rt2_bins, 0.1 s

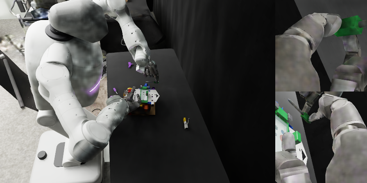R 336 -27 200, 19 98 -1, -29 7 95, 48, tips -51 -67 200, -49 -126 200, -24 -78 97, -5 -82 91, 16 -87 80. L 496 96 144, 22 -65 -73, 12 76 -64, 10, tips -41 85 192, -41 103 192, -25 77 99, -5 79 94, 14 83 85. Camera 259 -829 1058, 8 68 -73, 99 -12 0

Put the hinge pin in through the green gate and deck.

0 128 128 128 128 128 128 119 128 128 128 128 128 128 128 128 128 128 128 128 128 128 128 128 125 127 128 128 128 255 128 128 128 128 128 128 128 128 128 128 128 128 128 128 128
